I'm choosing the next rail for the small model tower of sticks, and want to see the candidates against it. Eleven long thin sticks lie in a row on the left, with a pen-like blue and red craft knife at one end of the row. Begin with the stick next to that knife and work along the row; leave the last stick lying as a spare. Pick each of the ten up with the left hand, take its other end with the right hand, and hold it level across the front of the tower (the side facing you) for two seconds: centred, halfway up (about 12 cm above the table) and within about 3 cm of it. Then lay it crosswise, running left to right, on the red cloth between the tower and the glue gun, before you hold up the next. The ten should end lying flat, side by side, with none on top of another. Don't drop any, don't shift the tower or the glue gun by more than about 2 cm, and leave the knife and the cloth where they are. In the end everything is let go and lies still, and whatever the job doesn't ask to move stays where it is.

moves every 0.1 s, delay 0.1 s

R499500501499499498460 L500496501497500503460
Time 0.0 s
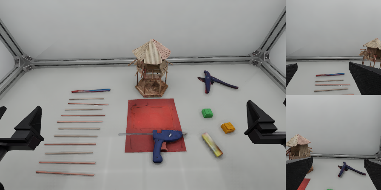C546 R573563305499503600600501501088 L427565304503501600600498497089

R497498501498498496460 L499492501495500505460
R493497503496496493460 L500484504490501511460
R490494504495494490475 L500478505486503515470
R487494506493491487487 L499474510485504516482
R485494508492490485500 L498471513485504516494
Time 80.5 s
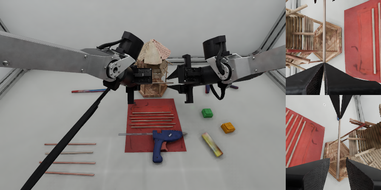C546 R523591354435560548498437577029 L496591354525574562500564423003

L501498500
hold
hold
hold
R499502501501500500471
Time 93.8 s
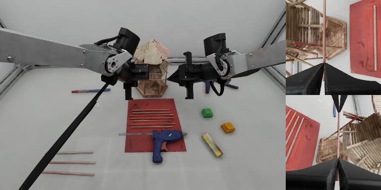C546 R525591359436559549499436577003 L493591359524575562501564423003

hold
hold
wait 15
R500500496 L500500496500500500522
R500500492 L500500492500500500522
R500502489 L493497487500500500515
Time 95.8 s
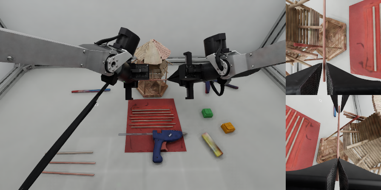C546 R525592357436559549499436577003 L494590357526574562500564423023

R500502488 L484496484
R499508482494501500498 L467496472498499500500
R498514477489501499498 L452498462496498501500
R497519479481501498498 L441504454489498501500
R496522482475501497498 L440510450482498501500
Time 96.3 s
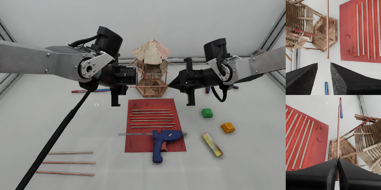C546 R525596349437566540499448585003 L480586343528577558500560420024

R496521489474501497498 L438514450479498502500
R496523492474501498498 L440515450478498502500
R496523495476501498498 L440517451478498501500
R497523496478501498498 L441518452478498501500
R497522497482501498498 L442521452478497501500
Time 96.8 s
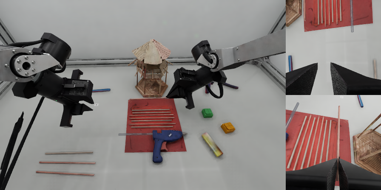C546 R524605345440579511499486599003 L451592320527593527499528404024

R497523498484501498498 L444523452477497500500
R498524499490500499498 L447528455481497500500
R498524499495500500498 L450531458485497501500
R499519499 L462534464490498501500
R499513499 L472535472494498500500
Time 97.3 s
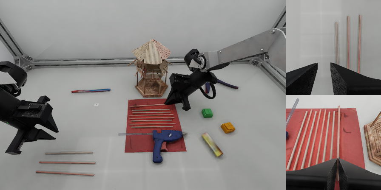C546 R523615345442581500499500600003 L427604301527596503500503400024

R499507499 L485528484497498501500
R499503499 L492521490497498501500
R500502498 L497511495
R500502498 L497506496
R500502498 L497503497
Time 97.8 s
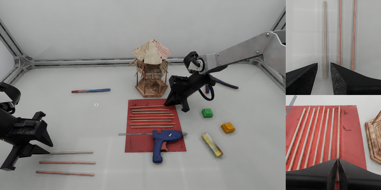C546 R523616345441581500499499600003 L424613297527596500500500400024

R500502498 L497502497
R500501498 L497502497
L497502497
L498501499
hold
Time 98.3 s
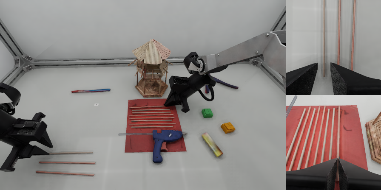C546 R523616345441581499499500600003 L423613297526597500500500400024

hold
hold
R500500500500500500514 L499505500
R500500500500500500512 L499510500501499500500
R501497501500500500508 L499513499
R503494501 L500513499
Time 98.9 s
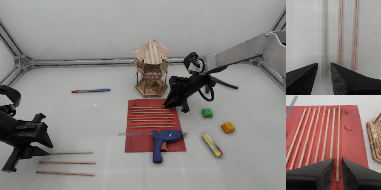C546 R523616344441581499499501600014 L422617297526597501501501400024

R504491501 L501510499
R505490502 L501507499
R503491503 L501503499
R502494504
R501497503
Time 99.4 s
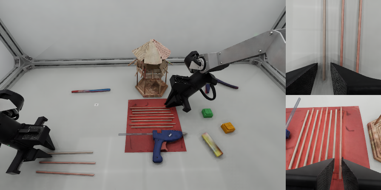C546 R523614344441581498499502600014 L422619297526597501501501400024

R501498503
R501498503
R501498502
R501498502
hold
hold
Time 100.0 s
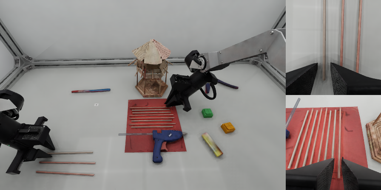C546 R523614344441581498499501600014 L422619297526597501501501400024

hold
R500500500500500500516 L501501500499499500476
R500500500500500500516 L500501500499499500476
R500500500500500500509 L500501500500500500489
hold
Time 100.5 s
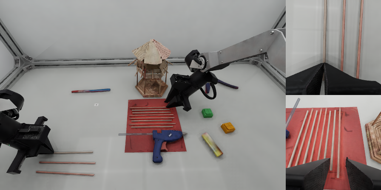C546 R524614344441581499499501600029 L423619297526597502502501400003

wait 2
R501498499
R501495499
R503489499 L501492500
R505485498 L503484501
R506481499505501500500 L514468512
R506479500508501501500 L523456525
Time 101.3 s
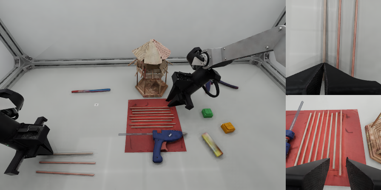C546 R525608344441581501499498600029 L426612298526596498503497400003

R506479499511500501500 L534457537505502501498
R506481499514500501500 L541463542506501500498
R506482499516500501500 L547470545512502500498
R506482498516500502500 L549474546518502500498
R506481499515500502500 L550478546522502501498
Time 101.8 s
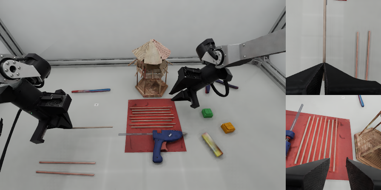C546 R528599344439577520499474597029 L448598317525596515502515401003

R506481499515500501500 L550481545523501501498
R506481500516500501500 L552483544523501500498
R506482500516500502500 L553485543522501500498
R505482502516500502500 L554488543522502500498
R504482503516499501500 L555489543522502499498
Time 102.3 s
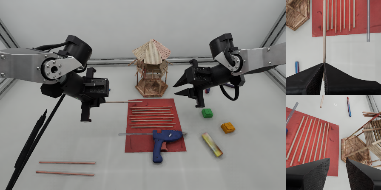C546 R530591345437568537499451587029 L471593336524585546501548412003

R499485506514499501500 L552491540518501499498
R496488509512500501500 L551492537514500499498
R490497512508500501500 L542492530508500499498
R486505513504500501500 L535491523504501499498
R485510511 L523491517
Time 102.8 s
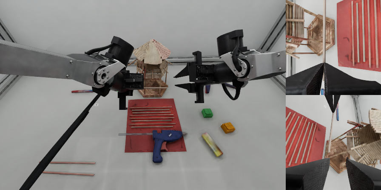C546 R528586350436559549500436577029 L492593351524576561499563422003

R486512509 L516491512
R489511508 L509493505
R490509506 L504495502
R493507504 L501496501
R495505503 L501496501
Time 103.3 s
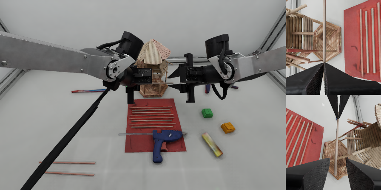C546 R524590354436559549499436577029 L496591354525574562500564423003

R497503502 L501497500
R498502501 L501497500
R498501501 L501497500
L501498500
hold
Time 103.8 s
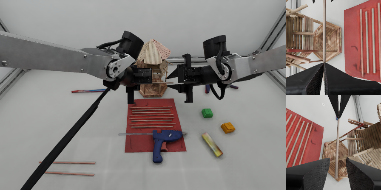C546 R523591354436559549499436577029 L496591354525574562500564423003

hold
hold
R499502500500500500471
R498503500500500500471
R499503503500500499484 L500499505
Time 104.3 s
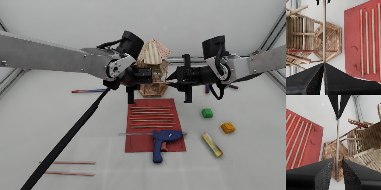C546 R522591354436559549500436577003 L496591354525574562500564423003

R500501508 L500500509
R500501511 L501498512
R500501511 L501499512
R501502507 L501499508
R501502502 L501499503
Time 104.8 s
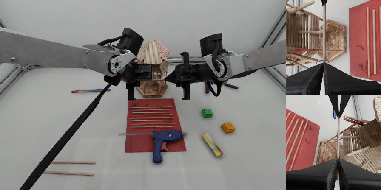C546 R522591359436559549500435576003 L496590359524574563501564423003

R500501500
R500501499
hold
hold
hold
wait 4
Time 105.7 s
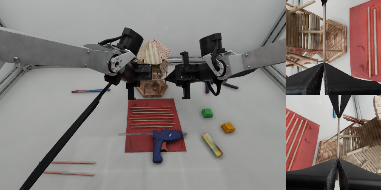C546 R522591359436559549499436577003 L496591359525574562500564423006

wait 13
R500500496 L500500496500499500522
R500500492 L500500492500499500522
R500501490 L494497487500500500515
R499499490 L486497485
R498504487497500501498 L471497474499499500500
R498509483493500500498 L458498464498499500500
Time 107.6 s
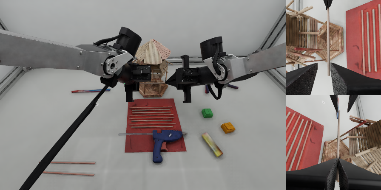C546 R522593354436560548499437578003 L493588352527574562500565424024

R497514484485501499498 L448503455491498501500
R496517487480502498498 L445509451486499501500
R495516494478501498498 L443513450482499502500
R495518497477501498498 L443514450480499502500
R496519499478501499498 L445515450480499501500
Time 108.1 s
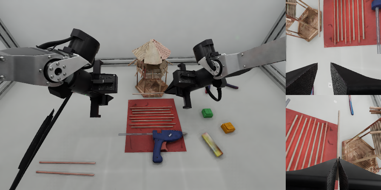C546 R521601348439575526499466594003 L468588330527585545499547412024

R496519500480501499498 L446515451480499501500
R497517501482501498498 L446517451480499501500
R498515502484501498498 L447518452480499501500
R498516502487501499498 L448521452480499501500
R498518503490501500498 L449523452480498501500
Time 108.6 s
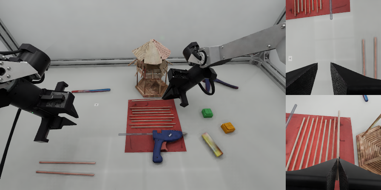C546 R520610347442581502498496600003 L439596306526596513496514401024

R498519502494501500498 L453527455484498500500
R499519502 L457530458488498500500
R499513502 L468532465492498500500
R499508502 L477532473495497500500
R499503501 L488526484
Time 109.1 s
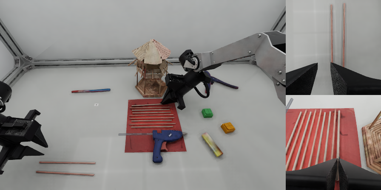C546 R519616348442581499498500600003 L422609292527596501497502400024

L494519490
L498510494
L498505496
L498503497
L498502497
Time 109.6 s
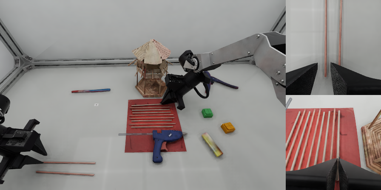C546 R519616348442581499499500600003 L422613290527596500498501400024

L498502497
L498502497
L499501498
hold
hold
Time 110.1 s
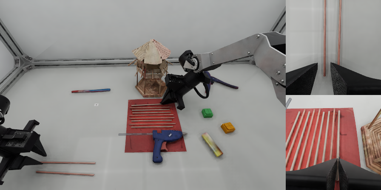C546 R519616348442581499499500600003 L422613290527596499498500400024

hold
R500500500500500500514 L499505500
R500500500500500500511 L499510500
R502497500500500500508 L500512498
R503494500 L501512498
R504492500 L500509499
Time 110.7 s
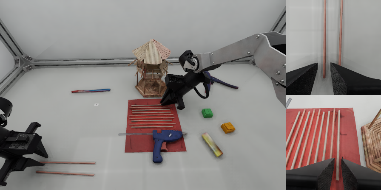C546 R520616348442581499499501600014 L421617290526596500498500400024

R505490501 L500506499
R503493501 L500503499
R502496501
R501498501
R501498501
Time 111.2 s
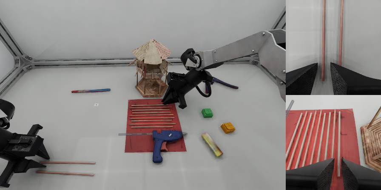C546 R521614348442581499500501600014 L421619290526596500498500400024

hold
hold
hold
hold
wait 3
R499500500500499500516 L500500500500500501476
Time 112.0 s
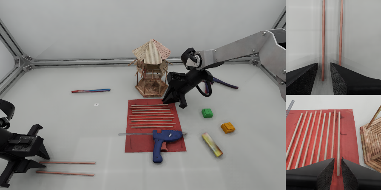C546 R521614348442581499499500600014 L421619290526596499498500400024

R499500500500500500516 L500500500500500501476
R500498500500500500509 L501500500500500500490
R501496499
R503490498 L502492501
R505485498 L503483503
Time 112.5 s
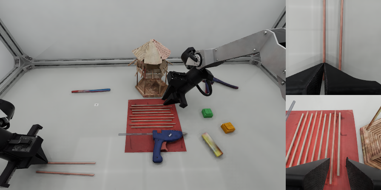C546 R521612347442581499499501600029 L421618289526597499498499400003

R507481499504500501500 L514468515
R507480499508500501500 L523457528
R507481498511500501500 L534458541505501501498
R507483498513500501500 L541464547506500500498
R508484498514500501500 L546471550512501499498
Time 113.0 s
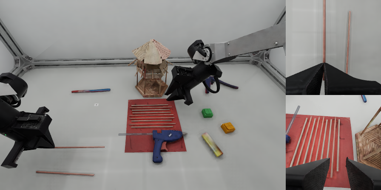C546 R524604347440579509498488599029 L434602301525597501500501400003

R508484498514500501500 L547476551518501499498
R509483498515500501500 L549480551522501500498
R509483498516500501500 L548483550522501500498
R509483498516500501500 L550486549522501500498
R509483498516500501500 L550488549522500500498
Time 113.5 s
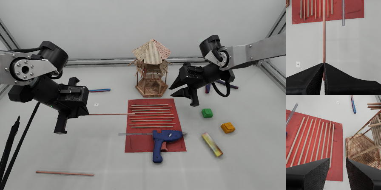C546 R527596347437573528498463593029 L458594325525591532500533406003

R510483499516500501500 L553490548522501499498
R510484499515500501500 L552491547522500499498
R508483501514500501500 L551493544518500500498
R507483503514499501500 L551493541514501500498
R499490509510499501500 L543494534508501499498
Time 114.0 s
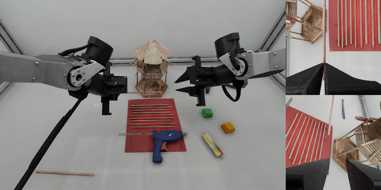C546 R531587348436561546498439579029 L485592347524577560499562421003

R492500513506500501500 L536493528504500498498
R488507513 L524494519
R488512511 L516494512
R489511508 L508496505
R491510506 L503496503
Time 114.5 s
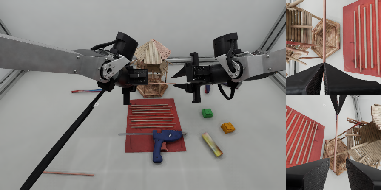C546 R527589353435559548499436577029 L493591354526574562500564423003

R493507504 L501498501
R495505504
R497503503
R499502502
hold
